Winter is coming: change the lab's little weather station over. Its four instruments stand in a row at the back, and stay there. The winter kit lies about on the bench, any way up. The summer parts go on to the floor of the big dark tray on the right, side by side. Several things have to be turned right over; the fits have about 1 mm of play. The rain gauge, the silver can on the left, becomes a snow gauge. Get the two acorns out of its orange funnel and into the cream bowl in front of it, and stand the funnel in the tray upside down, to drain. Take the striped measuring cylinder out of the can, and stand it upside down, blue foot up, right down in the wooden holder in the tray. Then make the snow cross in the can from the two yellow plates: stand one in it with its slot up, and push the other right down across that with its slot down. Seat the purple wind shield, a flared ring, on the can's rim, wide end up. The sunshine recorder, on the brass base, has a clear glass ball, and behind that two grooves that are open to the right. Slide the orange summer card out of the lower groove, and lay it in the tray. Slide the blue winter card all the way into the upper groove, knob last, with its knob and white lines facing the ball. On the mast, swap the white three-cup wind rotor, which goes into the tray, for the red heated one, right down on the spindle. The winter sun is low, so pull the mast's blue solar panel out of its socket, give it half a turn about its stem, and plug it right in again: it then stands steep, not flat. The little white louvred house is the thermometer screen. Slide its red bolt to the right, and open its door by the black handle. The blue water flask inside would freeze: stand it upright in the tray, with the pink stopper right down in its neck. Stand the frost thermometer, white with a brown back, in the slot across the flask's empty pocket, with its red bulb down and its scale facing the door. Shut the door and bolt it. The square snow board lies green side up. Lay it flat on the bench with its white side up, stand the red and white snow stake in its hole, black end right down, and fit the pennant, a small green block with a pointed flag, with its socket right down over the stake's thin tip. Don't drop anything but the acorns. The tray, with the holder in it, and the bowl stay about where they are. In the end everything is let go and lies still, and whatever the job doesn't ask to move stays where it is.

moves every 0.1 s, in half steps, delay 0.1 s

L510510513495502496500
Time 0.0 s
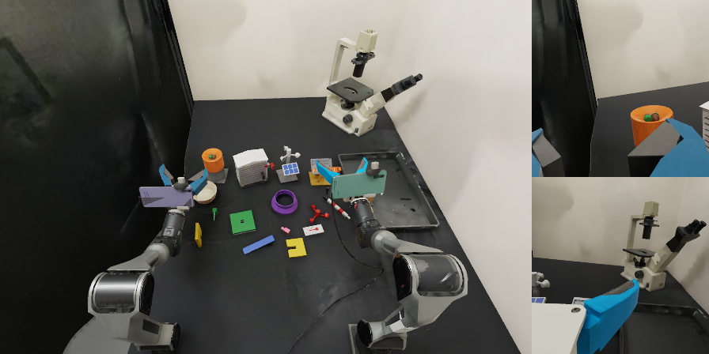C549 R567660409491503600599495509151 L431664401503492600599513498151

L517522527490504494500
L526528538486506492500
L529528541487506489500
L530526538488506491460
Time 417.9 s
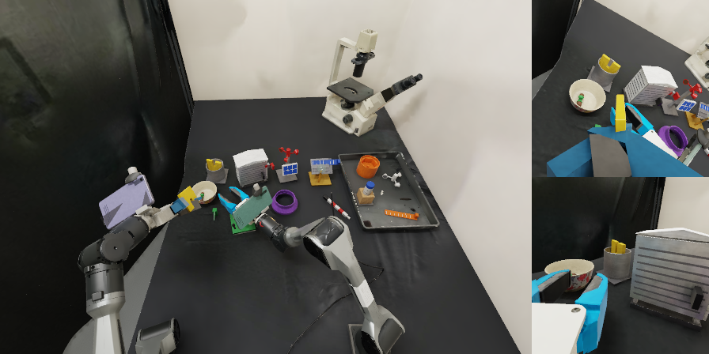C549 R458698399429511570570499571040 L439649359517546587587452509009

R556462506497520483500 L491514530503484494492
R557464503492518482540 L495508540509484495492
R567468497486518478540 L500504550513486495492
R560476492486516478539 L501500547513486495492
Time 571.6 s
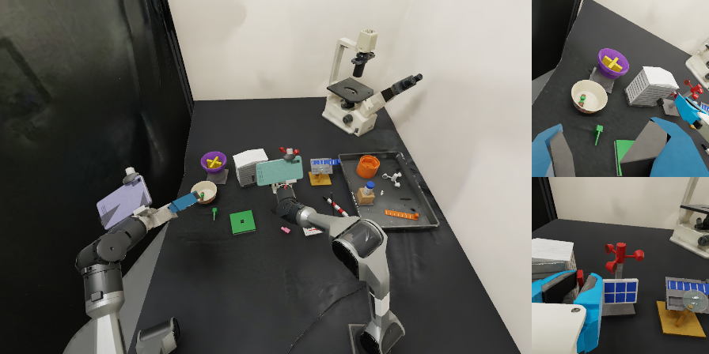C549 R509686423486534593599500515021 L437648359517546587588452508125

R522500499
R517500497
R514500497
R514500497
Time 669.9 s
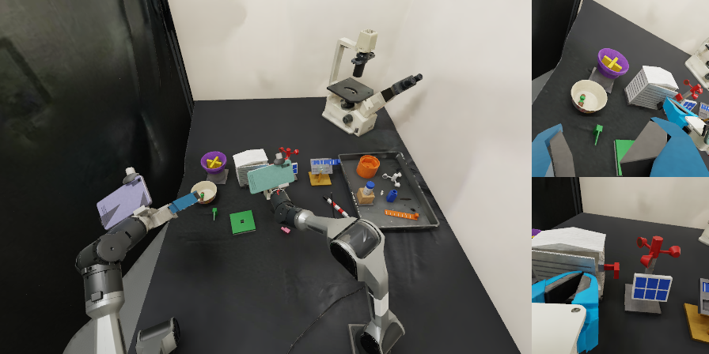C549 R496690418472537589595500530000 L438648359517546587588452508126

R499508523
R501510522
R501508518
R502510512
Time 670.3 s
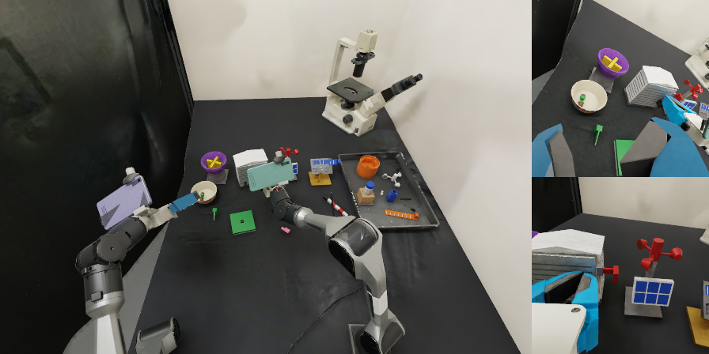C549 R495690421472537589595501530000 L438648359517546587588452508126

R503510510
R502510508
R502510508
R502510508
R502510508
R502510508
R501508506
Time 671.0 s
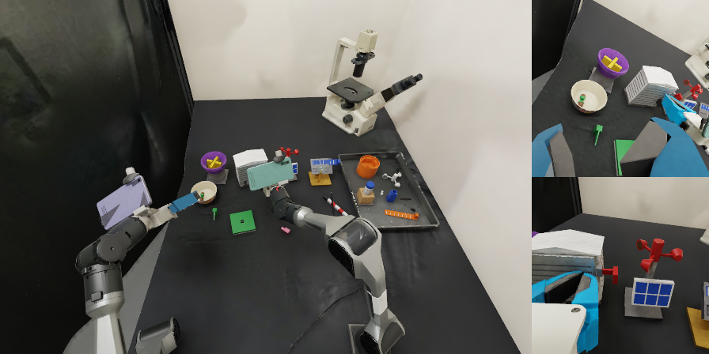C549 R495690421472537589595501530000 L438648359517546587587452508126

R500506504
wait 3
R502498492
R504496486
R505494481
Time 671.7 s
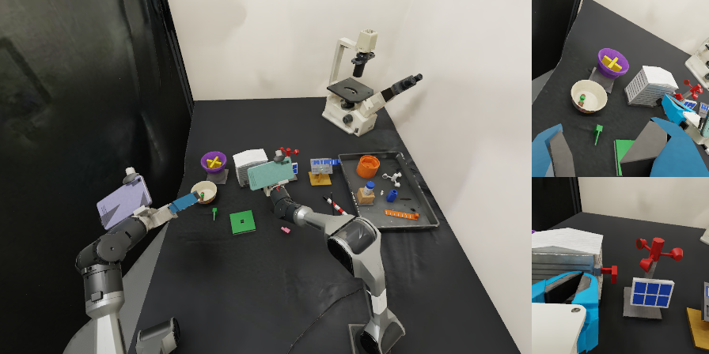C549 R496691422472537588595500530000 L438648359517546587587452508126

R505492481
R503488480501498502500
R500484479
R499484478
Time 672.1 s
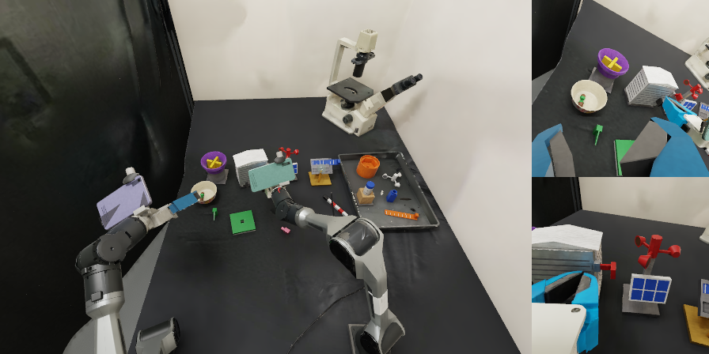C549 R497691420472538588595499531000 L438648359517546587587452508126

R499484478
R500486484
R498486488
R497488490
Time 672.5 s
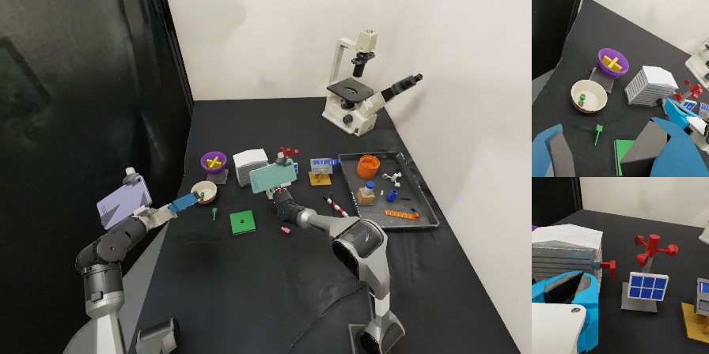C549 R498691418472539588595499531000 L438648359517546587587452508126

R497488490
R498488492
R498486492
R495486491
R496486493
R496486493
R496486493
R498486492
R496486493
R496488493
R499492494
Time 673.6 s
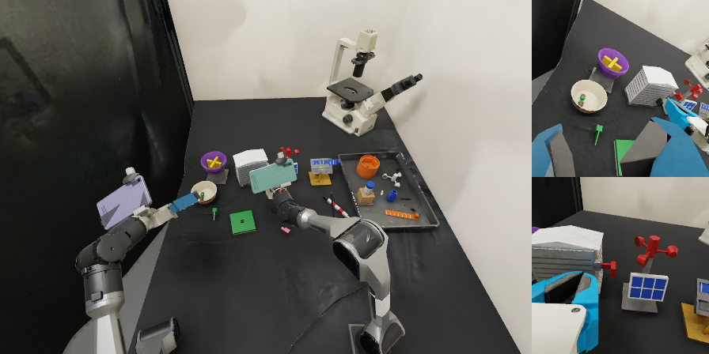C549 R497690418472538588595499531000 L438648359517546587587452508126

R499494494
R499492494
R499492494
R499494494
R500494496
R500494496
R499494494
R499494494
R499494494
R509486483
R520480470
R537472475504500503500
R546470484
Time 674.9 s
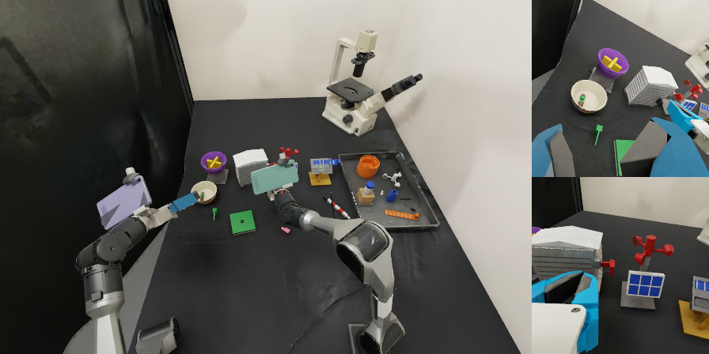C549 R499688415471538588595500531000 L438648359517546587587452508126

R536478494
R540480498504502503520
R537484496503502501520
R534488495503500501512
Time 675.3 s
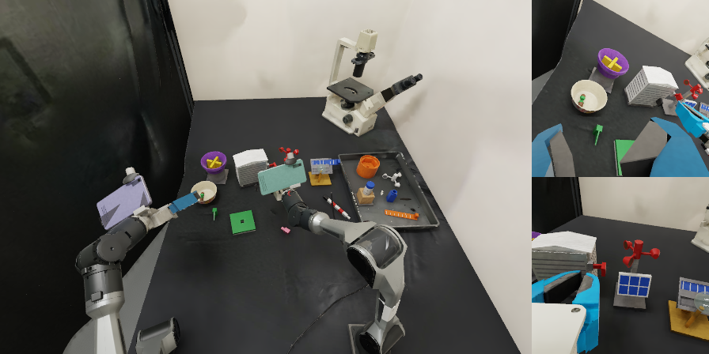C549 R504685414471536589595500531007 L438648359517546587587452508126

R531488499
R528490501
R524492503
R520496503
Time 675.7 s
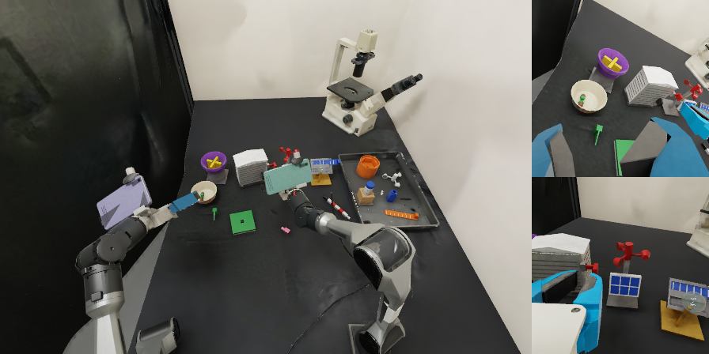C549 R509683413471535589595500531019 L438648359517546587587452508126

R512502505
R507508508500502500500
R501510511
R500508509
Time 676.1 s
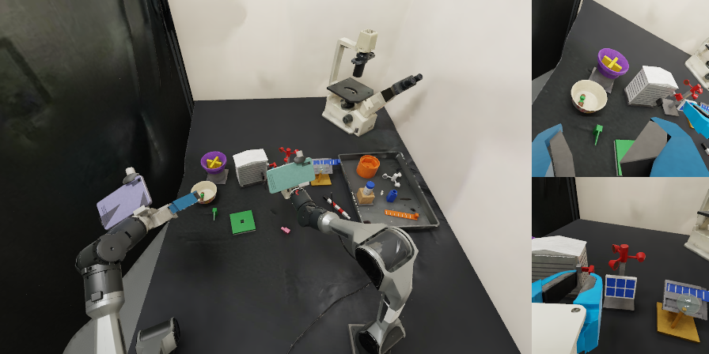C549 R511682414471534589595500531019 L438648359517546587587452508126

R502506508
R503500505
R503500505
R501500506
R501500506
R503500505
R503500505
R503502505
R503502505
R503502505
R503500505
R503502505
R503502505
R503500505
R503500505
R503498505
R498502517
R494506526
